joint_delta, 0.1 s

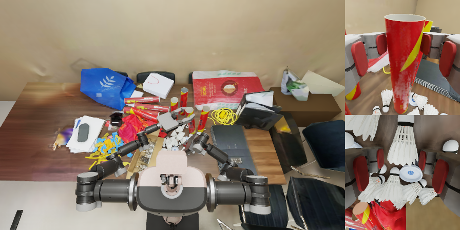R joints -68 103 -146 82 12 -85 -5, 429 -75 22, 16 30 -94, -89 46 -1, 75. L joints -121 -101 149 -45 17 -14 -45, 621 -130 295, 52 -85 -12, -84 -53 11, 58. Camera -163 -5 1462, 55 1 -84, 2 -100 0

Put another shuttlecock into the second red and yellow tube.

R496505508498497500493496 L500500500500500500500499
